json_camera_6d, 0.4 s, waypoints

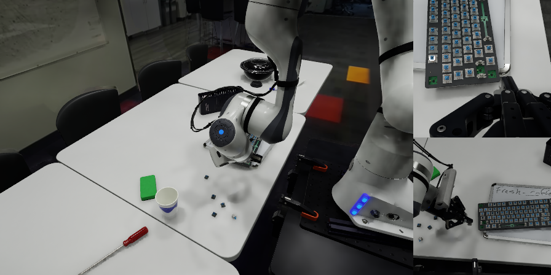R 158 75 878, 36 25 90, 85 30 -42, 2. Camera 689, -2 -80 -60
{"arm": {"position": [0.158, 0.075, 0.878], "rotation": [0.375, -0.921, 0.106, 0.855, 0.299, -0.424], "gripper": 0.002}}

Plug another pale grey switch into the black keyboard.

{"arm": {"position": [0.164, 0.072, 0.912], "rotation": [0.263, -0.962, 0.067, 0.886, 0.214, -0.411], "gripper": 0.000}}
